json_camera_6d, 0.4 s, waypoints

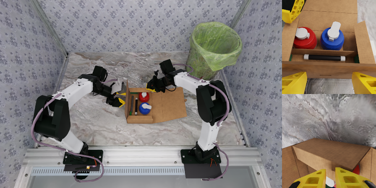R 50 -35 918, -65 26 72, 74 44 51, 10. L -94 23 832, 79 35 50, 0 82 -57, 55. Camera 853, -1 -50 -87
{"right": {"position": [0.050, -0.035, 0.918], "rotation": [0.188, -0.859, 0.476, 0.740, 0.443, 0.506], "gripper": 0.010}, "left": {"position": [-0.094, 0.023, 0.832], "rotation": [0.610, -0.456, -0.649, 0.004, 0.820, -0.573], "gripper": 0.055}}

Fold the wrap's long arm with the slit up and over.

{"right": {"position": [0.054, -0.027, 0.921], "rotation": [0.197, -0.843, 0.500, 0.756, 0.456, 0.471], "gripper": 0.010}, "left": {"position": [-0.032, 0.020, 0.854], "rotation": [0.583, -0.419, -0.696, -0.001, 0.856, -0.516], "gripper": 0.055}}
